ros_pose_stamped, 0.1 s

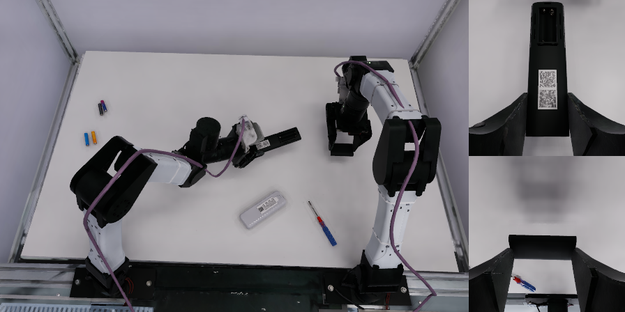R 373 -278 65, -2 3 -100, -2 -100 -3, 62. L 355 -44 79, 40 -88 -26, -91 -36 -19, 40. Camera -163 6 945, 49 1 -87, 2 -100 0
right_pose: {position: {x: 0.3729, y: -0.2783, z: 0.0652}, orientation: {x: -1.000, y: 0.011, z: 0.010, w: 0.015}}
right_gripper: {position: 0.0616}
left_pose: {position: {x: 0.3552, y: -0.0437, z: 0.0786}, orientation: {x: 0.623, y: -0.493, z: 0.541, w: 0.276}}
left_gripper: {position: 0.0400}

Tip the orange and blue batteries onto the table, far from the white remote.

right_pose: {position: {x: 0.3727, y: -0.2783, z: 0.0654}, orientation: {x: -1.000, y: 0.011, z: 0.010, w: 0.015}}
right_gripper: {position: 0.0508}
left_pose: {position: {x: 0.3314, y: -0.0707, z: 0.0421}, orientation: {x: 0.630, y: -0.495, z: 0.484, w: 0.351}}
left_gripper: {position: 0.0247}
